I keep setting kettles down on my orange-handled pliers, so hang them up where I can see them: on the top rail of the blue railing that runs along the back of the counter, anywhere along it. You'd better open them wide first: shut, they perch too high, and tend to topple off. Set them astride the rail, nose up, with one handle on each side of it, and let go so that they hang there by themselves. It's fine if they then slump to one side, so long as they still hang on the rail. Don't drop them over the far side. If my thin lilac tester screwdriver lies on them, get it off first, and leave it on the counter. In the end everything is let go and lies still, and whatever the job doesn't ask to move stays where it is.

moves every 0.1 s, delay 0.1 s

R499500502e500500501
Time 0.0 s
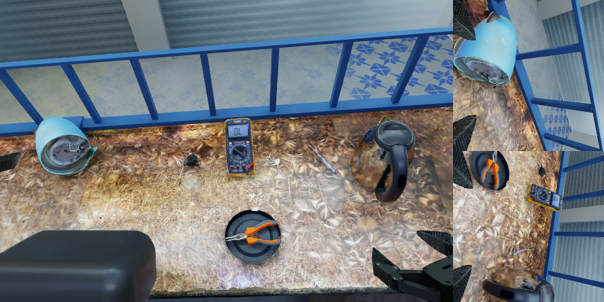C551 R565655314471558577595504532095e547665219 L348652379534557575591501458095e341657272

R495501506500497500500e502501505
R490502513501494500500e503502510
R484503519502491501500e505504515
R479503525502488501500e506504520
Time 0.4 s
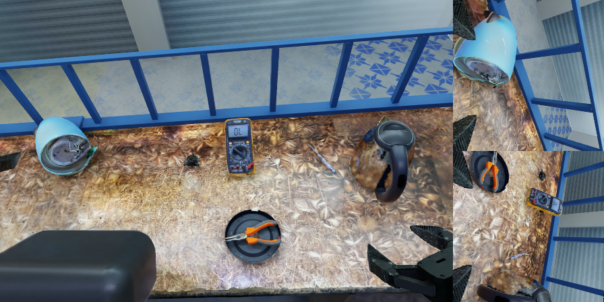C551 R563656317467557575593504538095e548666221 L348652379534557575591501458095e341657272

R474503530502486501500e509503525
R469503533502483501500e510503529
R464504535502481500500e510502533
R459504535502480499500e510501535
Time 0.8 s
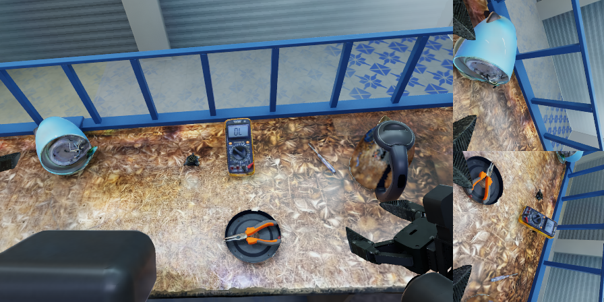C551 R552658329451555568582504557095e551667231 L348652379534557575591501458095e341657272

R455505534501479498500e510499537
R452506533501478496500e510496538
R450508530501477495500e510494539
R451510526501476494500e509492538
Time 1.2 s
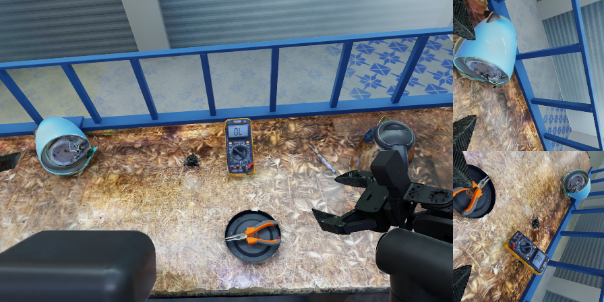C551 R533661343435557551561500579095e555666245 L348652379534557575591501458095e341657272

R453513522500477493500e509489538
R455516518499477491500e509487537
R460519514499478490500e508485535
R466523509499479489500e508483532
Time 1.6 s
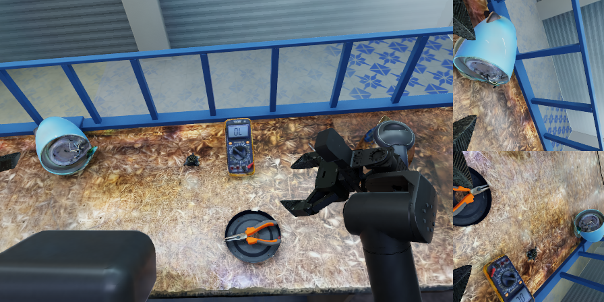C551 R515667351428564527532496595095e559662259 L348652379534557575591501458095e341657272

R473526505498480488500e508482529
R480528502497482487500e508481528
R488530500497483487500e507480525
R496530498497484487500e507480521
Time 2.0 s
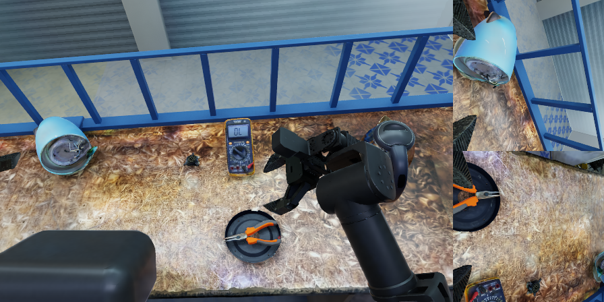C551 R504679352436576505504497600095e562655271 L348652379534557575591501458095e341657272

R503530497496487487500e507480518
R509529496496489488500e507481515
R514527495497490489500e506482512
R517524495497492489500e506484510
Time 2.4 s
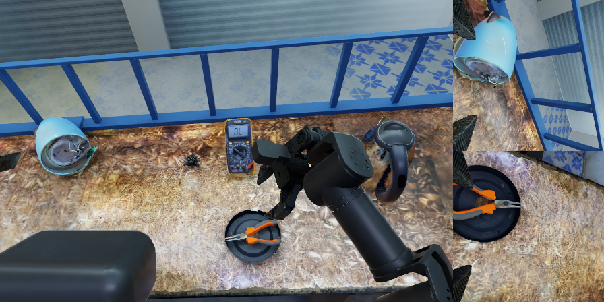C551 R505692350450586489484503599095e565648277 L348652379534557575591501458095e341657272

R518521496497493490500e505485509
R517517496497494492500e504487507
R516513497497496494500e503490505
R513509498498498495500e503493503
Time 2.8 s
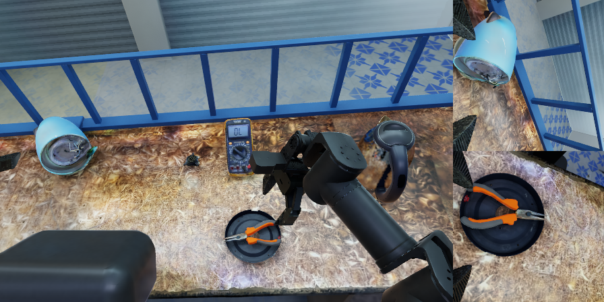C551 R512700348463591480476511596095e567643280 L348652379534557575591501458095e341657272

R508505499499499497500e502496501
R504501499e501498500
hold
hold
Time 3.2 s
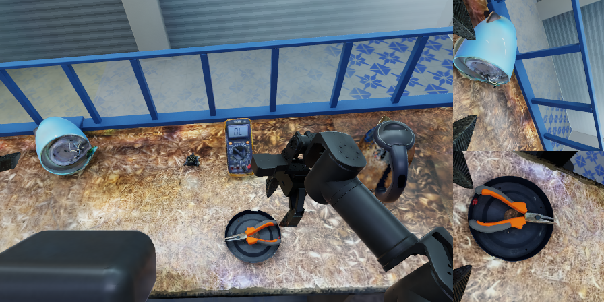C551 R514702347466592479475513596095e567642281 L348652379534557575591501458095e341657272

hold
hold
R497505499502499502460
R494509497503498504460
R496507497501499503460
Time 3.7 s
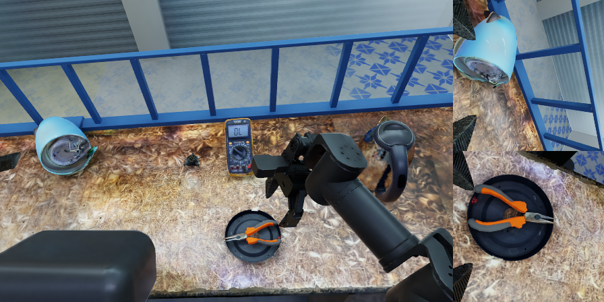C551 R513703347464591480473511596085e568641280 L348652379534557575591501458095e341657272

R498506498500500501460e505493499
R497507500501501501463e504491501
R499508499500500499473
R497507498500500499485
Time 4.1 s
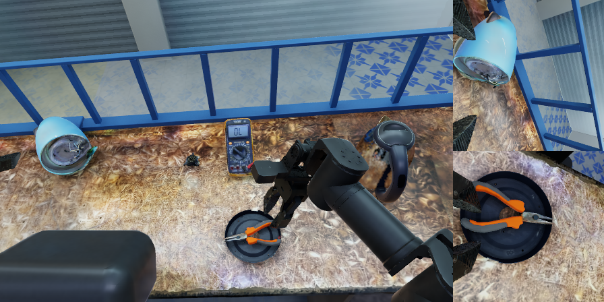C551 R512706346463591481473509596035e569640279 L348652379534557575591501458095e341657272

R496507499500500500494
R496507499
R497506499e501496502
R497505499e502494502
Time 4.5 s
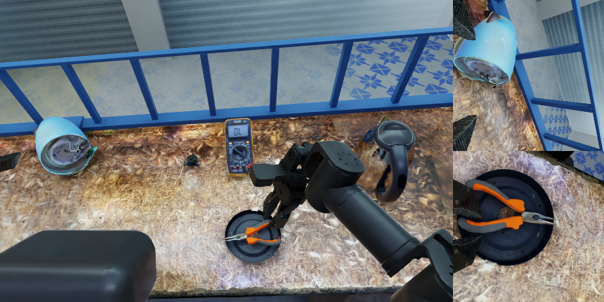C551 R511709345463591480473509596025e569641279 L348652379534557575591501458095e341657272

R501502500500500500475
R501500501500500500475
R501500501500501500483
R500500501500501500484
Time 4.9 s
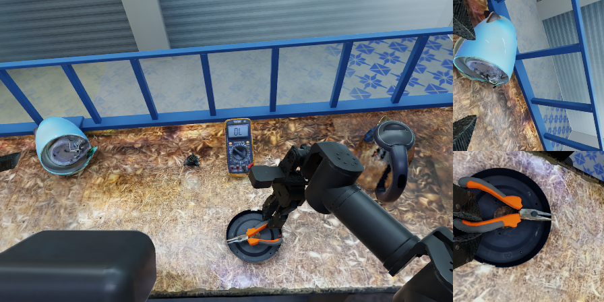C551 R511709345463591480472510596017e569639280 L348652379534557575591501458095e341657272

R500500501500500500484
R500494501
R500488501
R499484500
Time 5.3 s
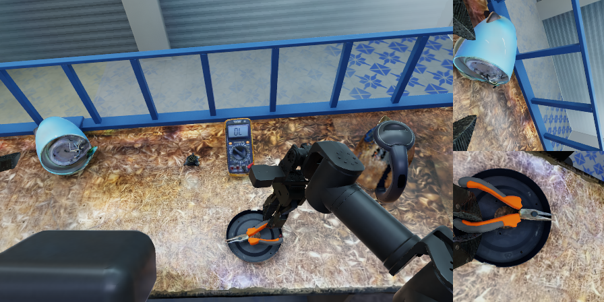C551 R511708345463591480473510596017e569639280 L348652379534557575591501458095e341657272

R500483501
R500489501
R500495502
R500498500e502494501
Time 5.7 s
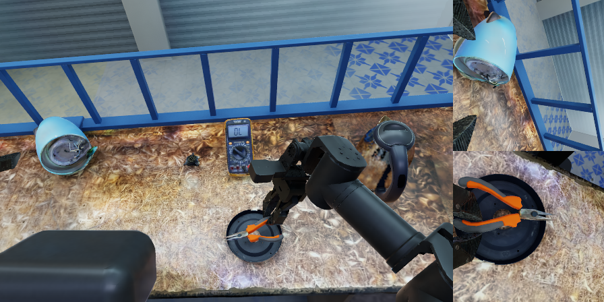C551 R511704345463591480473510596017e570637280 L348652379534557575591501458095e341657272

Re502494501
hold
hold
hold
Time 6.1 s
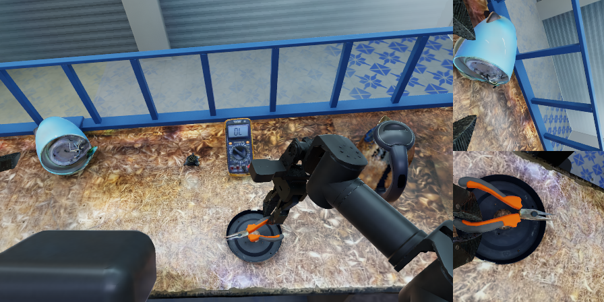C551 R511703345463591480473510596017e570636280 L348652379534557575591501458095e341657272

hold
R493498505502501502490e498501502
R477494520505501508490e493506507
R454485538509502516490e483514515
R434473556513504523490e474520521
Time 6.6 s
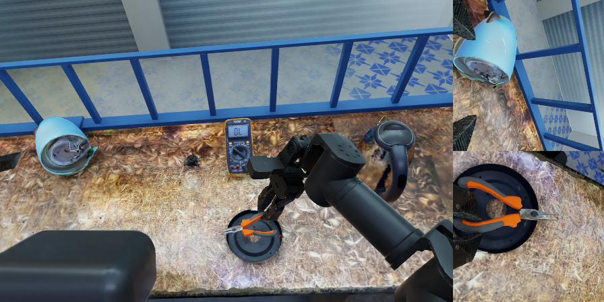C551 R502701353453587488474500597017e566639284 L348652379534557575591501458095e341657272

R419458567515506531490e466524525
R411442572515509537490e458526527
R413426575514512541490e451526526
R422415573512515544490e446525525
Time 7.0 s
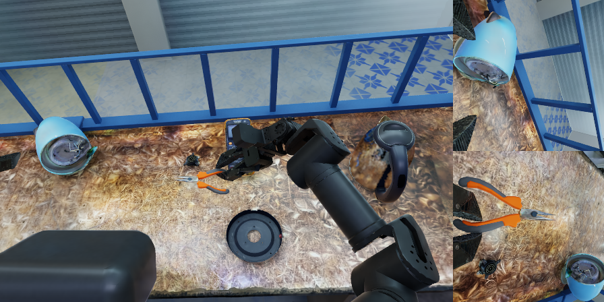C551 R469678384417554514495468595017e552648293 L348652379534557575591501458095e341657272

R439410570509517546490e443522521
R458414565505518545490e442518517
R476426559501519543490e444513513
R489441549498518539490e450509509
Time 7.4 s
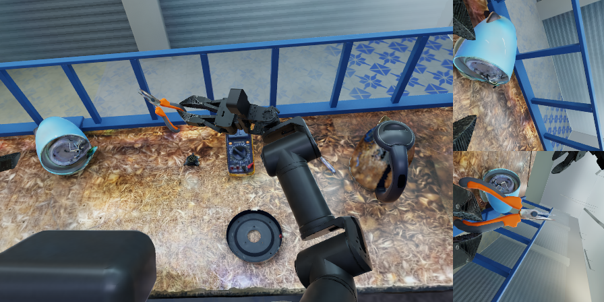C551 R452642412409493542542470586017e531655301 L348652379534557575591501458095e341657272

R499460539496515532490e457506506
R503476528495511523490e467503504
R502487517497506514490e480501502
R501494506499502506490e491500502
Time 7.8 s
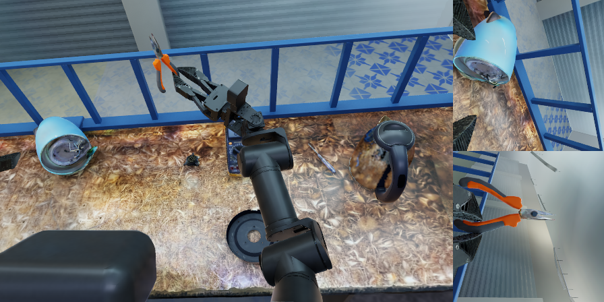C551 R452631425425466556562492578017e518658303 L348652379534557575591501458095e341657272

R500497502
R501497501
R500498501
hold
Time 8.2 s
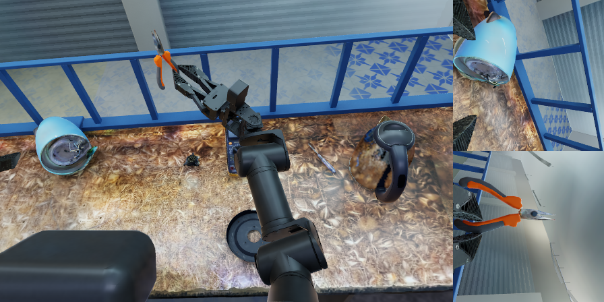C551 R452631425425465557563493578017e516658304 L348652379534557575591501458095e341657272

R500497500
R500498500
hold
hold
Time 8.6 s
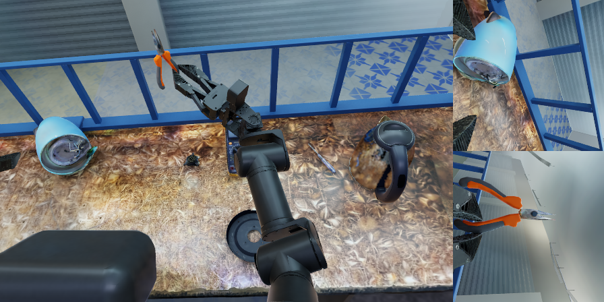C551 R452631425426465557563493578017e516658304 L348652379534557575591501458095e341657272

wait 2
L504503504e502502501
L517509514502503499500e510509505
L538516527505507498500e520518509
L559519539509509496500e530524513
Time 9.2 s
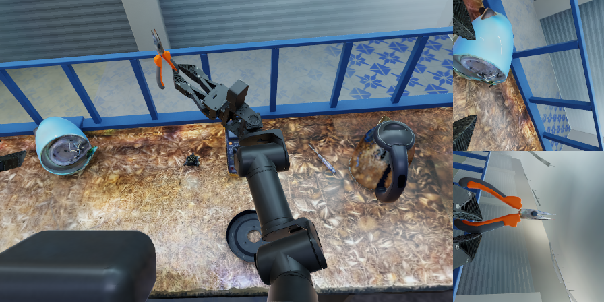C551 R452630425426465557563493578017e516658304 L354655385537554576589503455095e346661275

L580513546512510494500e539526517
L599502549515511490500e546526521
L614484548518511487500e552523523
L620467542519509484500e555518523
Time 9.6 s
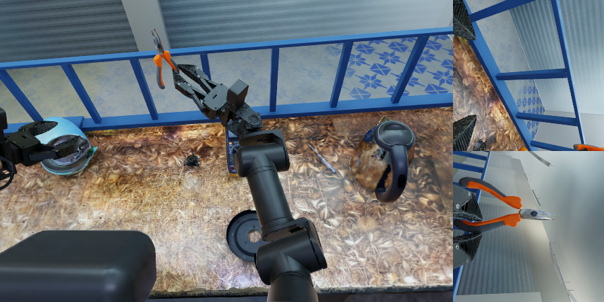C551 R452630425426465557563493578017e516658304 L392656405552531579583503444095e363670281

L618451531519508481500e554513522
L606443519517506480500e551508519
L587444509514504482500e544504515
L565453503510504485500e534501512
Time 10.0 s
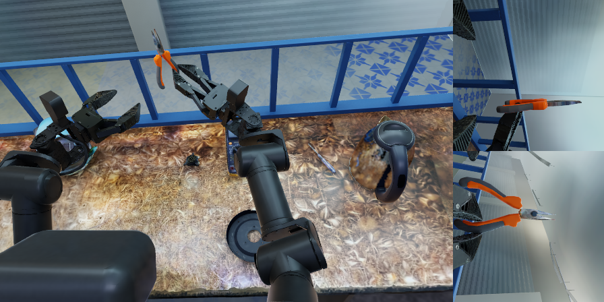C551 R452630425426465557563493578017e516658304 L434634413562495579579496438095e382674288

L539471500505503491500e521499507
L515489500502501496500e509499503
L504496500
hold
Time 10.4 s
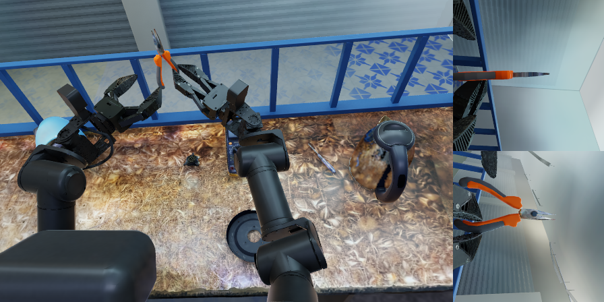C551 R452630425426465557563493578017e516658304 L444626413563486577577492436095e389675290

hold
hold
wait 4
L502499504500500500460
L503497507500500500460
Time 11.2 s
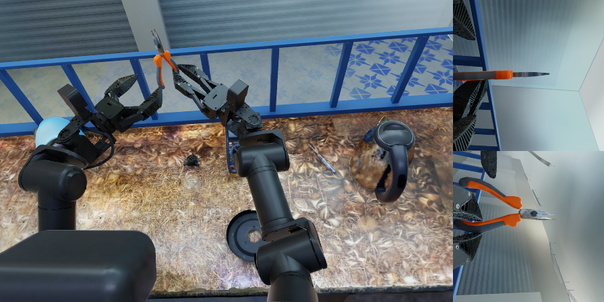C551 R452630425426465557563493578017e516658304 L444626413563486577576492436093e388674291

L503495508500500500460e486493509
L502495507500500501460e481492508
L500498505500500502470
L502497504501500500478
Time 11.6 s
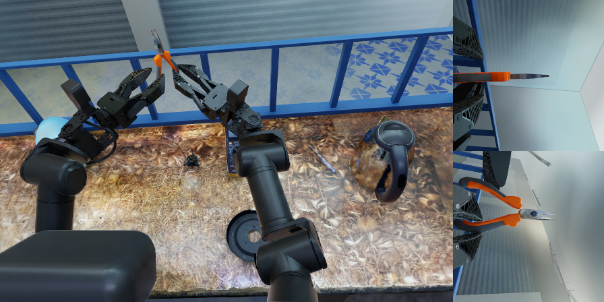C551 R452630425426465557563493578017e516658304 L446625416563487577576492436040e384672294

L503498505501500500488e487494505
L504499505500500500495e483492506
L501500504
L501499501500500501471
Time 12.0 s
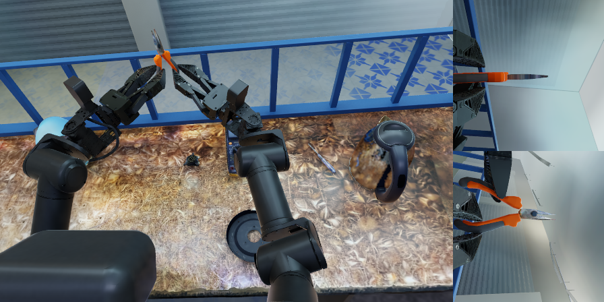C551 R452630425426465557563493578017e516658304 L447625418563487577576491436029e382670295

L499499500501500501471
L499499500501500501480
L500498500500500500487
L500499500500500500487
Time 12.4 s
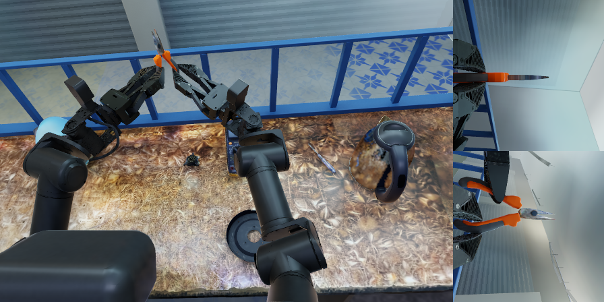C551 R453630425426465557563493577017e516658304 L447625418563487577576492436014e381670296

L500499500500500500487
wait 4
L498498497496500504490
L496497495491501507490
L496495494492501507490
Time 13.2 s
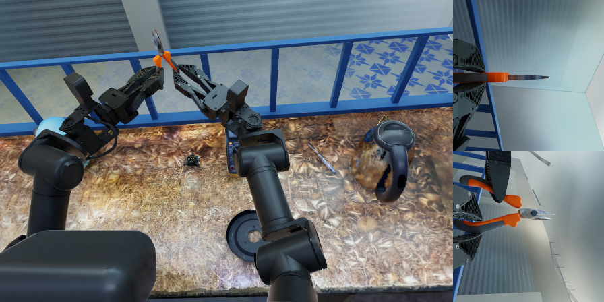C551 R452631425426465557563493578017e517657304 L446625417563496577577491436014e379667298

Re511495503 L496494495493501507490e485481516
Re513494504 L497494496493501507490e485479518
L497495496493502507490
L498495497494501505490
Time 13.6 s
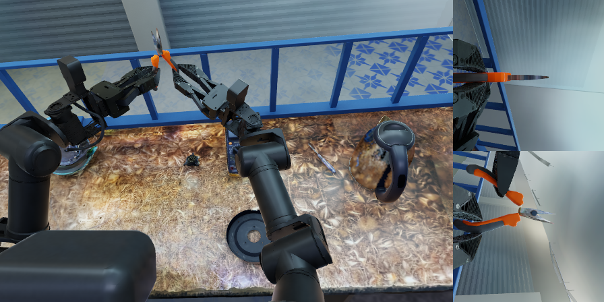C551 R452630425426465557563493578017e519656304 L444624415564509576577492436014e375661304

L498494498495501504490
Re511494503 L498495498495501504490
Re512493504 L498495498495501504490
R501502501 L499496498496501503490
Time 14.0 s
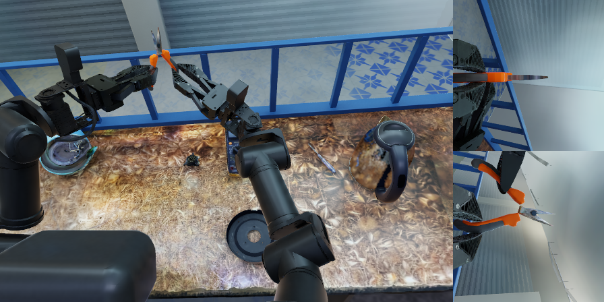C551 R452630425426465557563493578017e520656305 L443623414564521574576492436014e375654310

L499495499497500503490
L499496499497500503490e492484508
L499496499497501502490e489485506
Re508494503 L499496500498501502490
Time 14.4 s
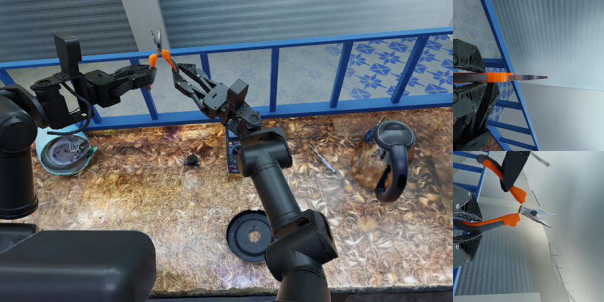C551 R452630425426465557563493578017e521655305 L443622413563527573577492436014e374650313

Re509494503 L500496499498500502490
R501502501 L499496499497500502490
L499495500497501501490e491484506
L499494500497501501490e488483505
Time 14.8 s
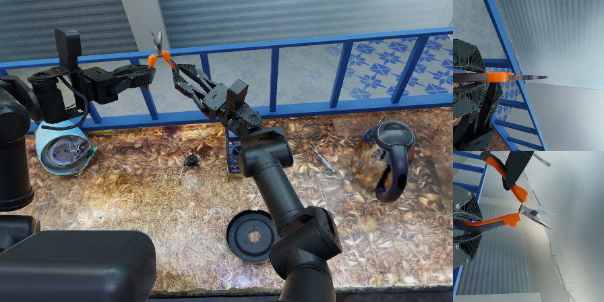C551 R452630425425465557563492578017e523654306 L442622413563532571577492436014e373645316

L499495499498500502490
L499495499498500503490
Re507495502 L500495499497501502490e493483505
Re507494503 L500494500497501502490e490481504
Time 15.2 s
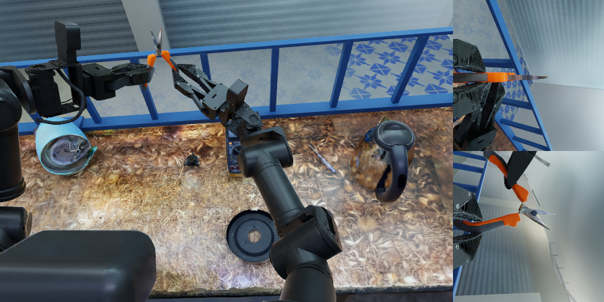C551 R452630425426464557563493578017e523653306 L442622412562537569577492436014e371640318

L499496500
R501501500500500500540 L500496499
R501502500500500500540 L500496499
R501501500500500501540 L499497500
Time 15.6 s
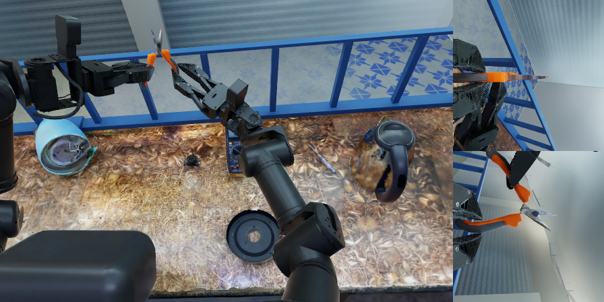C551 R452630425426465557563493578029e525652307 L442621412562540568576492436014e369636319

R499498499500500501531 L499498501
R499498499500500500518 L499498501
R499498499500500500510
hold
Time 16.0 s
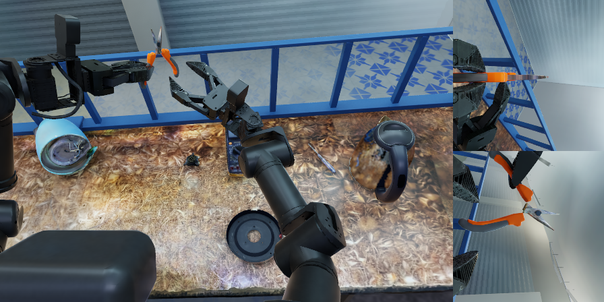C551 R453630425426465557563493577069e525652306 L442620412562540568576492436014e369636319

hold
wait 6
R554500515499506504500e515499496
R658496533497518510500e544495488
R636499528497517507500e538496489
